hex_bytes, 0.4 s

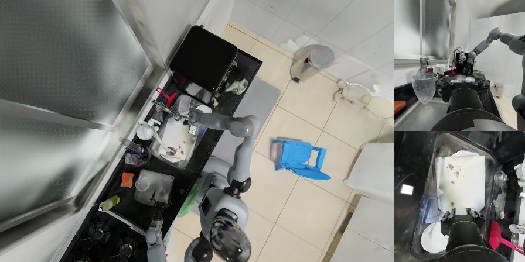R -74 1424 153, -28 96 -3, -92 -26 29, 40. L -224 1273 -301, 18 1 98, 98 -8 -18, 101. Camera 1572, 0 100 8, 100 0 0

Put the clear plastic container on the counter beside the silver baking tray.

59783881E8B87B175FA817D697599770780D89100E
